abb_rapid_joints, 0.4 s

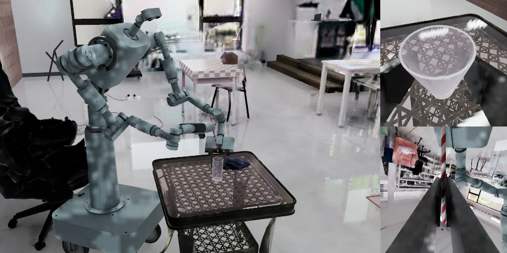R joints 153 -115 -59 -78 46 96 73, 500 -10 315, 25 95 -21, -96 20 -21, 5. L joints -146 -88 128 -69 -67 46 72, 536 12 89, 17 -84 -52, -98 -20 0, 57. Camera 995 -1677 943, -32 88 -34, 94 34 0
T_ROB_R: MoveAbsJ [152.7,-114.6,-59.1,-77.7,45.6,96.2,73.4], vmax, fine, tool0;
T_ROB_R: g_MoveTo 4.6;
T_ROB_L: MoveAbsJ [-146.2,-87.8,127.7,-69.0,-66.9,46.5,71.7], vmax, fine, tool0;
T_ROB_L: g_MoveTo 56.8;

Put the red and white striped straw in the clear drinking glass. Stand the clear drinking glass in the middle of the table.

T_ROB_R: MoveAbsJ [151.0,-114.1,-60.2,-77.7,47.4,93.7,75.4], vmax, fine, tool0;
T_ROB_R: g_MoveTo 0.7;
T_ROB_L: g_MoveTo 50.0;
